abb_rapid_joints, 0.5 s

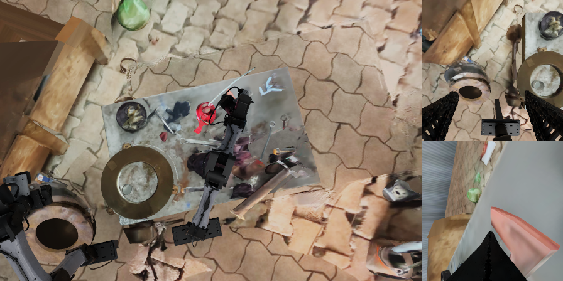R joints -32 146 107 -5 -36 39, 575 -477 12, 80 18 -58, -45 -47 -76, 0. L joints 13 78 98 -84 5 11, 277 281 306, 45 2 -89, 1 -100 -2, 94. Camera 117 -317 1457, 18 -4 -98, -21 -98 0
T_ROB_R: MoveAbsJ [-32.4,146.4,106.9,-5.2,-35.6,39.0], vmax, fine, tool0;
T_ROB_R: g_MoveTo 0.0;
T_ROB_L: MoveAbsJ [12.8,77.5,98.0,-83.8,5.0,10.9], vmax, fine, tool0;
T_ROB_L: g_MoveTo 94.0;

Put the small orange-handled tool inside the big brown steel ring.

T_ROB_R: MoveAbsJ [-36.8,144.3,104.9,-10.7,-35.3,34.2], vmax, fine, tool0;
